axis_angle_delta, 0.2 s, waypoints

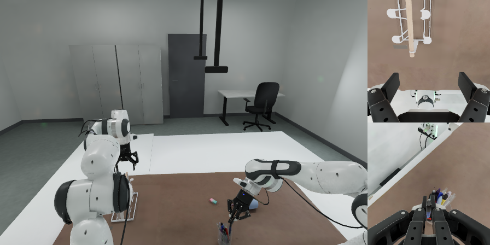R 282 -109 174, -37 57 -74, 78 62 9, 9. L 513 436 337, -15 -3 -99, 5 -100 3, 88. Camera -411 180 976, 93 -7 -36, -7 -100 0

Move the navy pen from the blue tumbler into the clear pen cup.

right position: 0.2 0.5 -1.6; rotation: -0.34 0.61 0.72 0.8; gripper: 0.0
left gripper: 8.8
